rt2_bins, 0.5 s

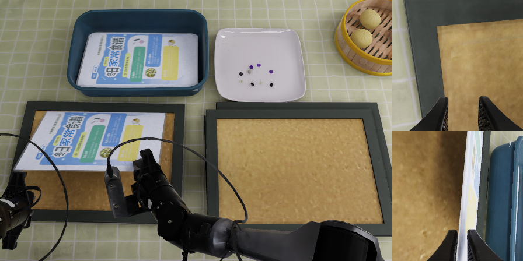R 262 119 105, 68 46 -58, 61 10 79, 6. L 183 349 80, 37 11 -92, 93 -10 36, 21. Camera 3 -7 866, 41 1 -91, 2 -100 0

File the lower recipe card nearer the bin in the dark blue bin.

0 135 128 139 139 128 124 255 128 128 128 128 128 128 203
